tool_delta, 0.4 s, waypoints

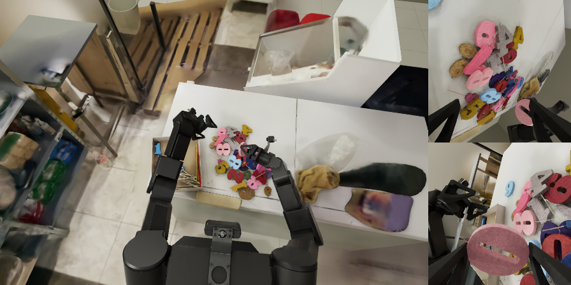R 157 997 490, -74 31 59, 48 86 16, 72. L -14 1004 589, 70 71 6, 68 -69 25, 86. Camera 1140, 1 89 47, 100 -1 0

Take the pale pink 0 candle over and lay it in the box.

R470452531548502489494 L425509489460466479500
